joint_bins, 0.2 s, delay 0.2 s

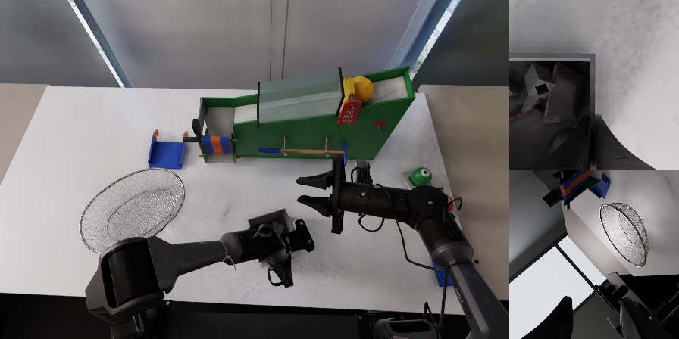R joints 9 73 -49 77 63 26, 259 -73 292, 26 89 -38, -67 -11 -73, 36. L joints -66 106 -63 -3 38 4, 166 -42 59, 7 -20 -98, -93 -37 1, 3. Camera 3 0 875, 46 5 -89, 6 -100 -2

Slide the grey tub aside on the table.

128 128 128 128 128 128 93 123 134 123 132 127 117 0
